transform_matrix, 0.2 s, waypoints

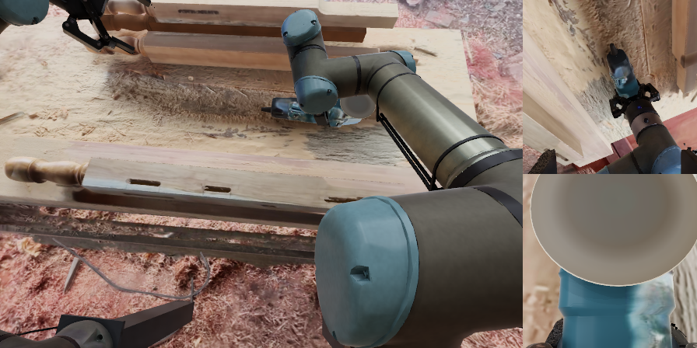R 675 -192 39, -1 -33 -94, -100 2 0, 68. L 628 198 368, -1 -75 -66, 93 -26 27, 88. Camera 224 -72 750, 33 7 -94, 8 -100 -4
right matrix: -0.018 -1.000 -0.009 0.675 -0.945 0.020 -0.327 -0.192 0.327 0.002 -0.945 0.039; gripper: 0.068
left matrix: 0.375 0.927 -0.013 0.628 0.606 -0.256 -0.753 0.198 -0.702 0.274 -0.658 0.368; gripper: 0.088

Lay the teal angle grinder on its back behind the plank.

right matrix: -0.018 -1.000 -0.009 0.675 -0.945 0.020 -0.327 -0.192 0.328 0.003 -0.945 0.036; gripper: 0.028
left matrix: 0.373 0.928 -0.010 0.628 0.600 -0.250 -0.760 0.198 -0.707 0.277 -0.650 0.369
